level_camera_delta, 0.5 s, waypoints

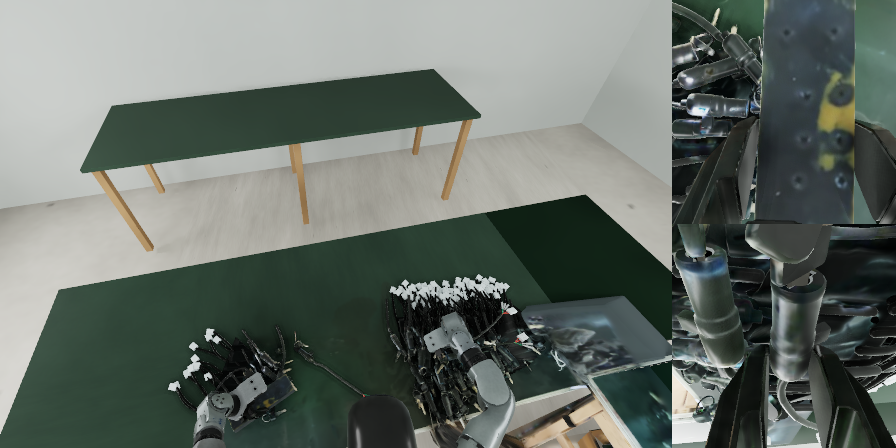R 354 986 427, 34 93 13, -19 -7 98, 19. L -220 989 267, 48 82 31, 56 -2 -83, 50. Camera 1102, -1 73 68, 100 2 0

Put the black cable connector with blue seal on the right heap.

R502497501501501500481 L500500500500500500458
